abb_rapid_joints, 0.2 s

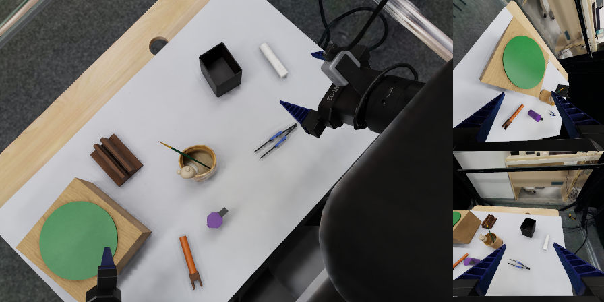R joints 47 -21 14 -143 -8 30 -88, 251 -213 234, 82 14 -56, 16 -99 -1, 103. L joints 28 32 4 -119 59 44 64, 280 270 159, 63 -32 -71, 37 -68 63, 103. Camera 176 60 995, 11 -12 -99, -74 -68 0
T_ROB_R: MoveAbsJ [47.1,-21.2,13.8,-143.4,-7.8,30.5,-88.2], vmax, fine, tool0;
T_ROB_R: g_MoveTo 103.4;
T_ROB_L: MoveAbsJ [28.0,31.5,4.0,-118.7,58.7,43.5,64.4], vmax, fine, tool0;
T_ROB_L: g_MoveTo 103.4;

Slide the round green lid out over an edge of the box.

T_ROB_L: MoveAbsJ [21.9,33.6,5.9,-108.3,68.4,47.8,59.5], vmax, fine, tool0;
